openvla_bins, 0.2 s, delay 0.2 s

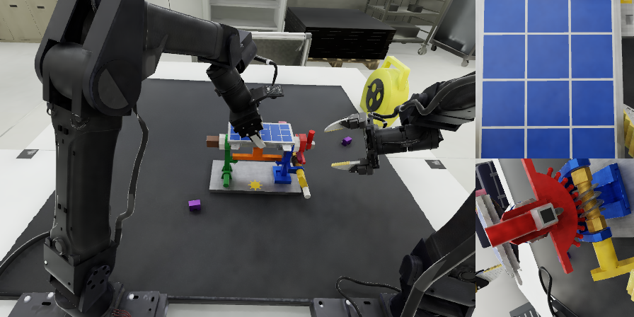R 230 -26 605, -86 12 50, 32 89 34, 88. L 55 -64 623, 48 64 60, 0 68 -73, 80. Camera 522, 4 -76 -65

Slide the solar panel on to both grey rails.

128 128 128 128 128 128 255 128 129 127 127 128 128 113
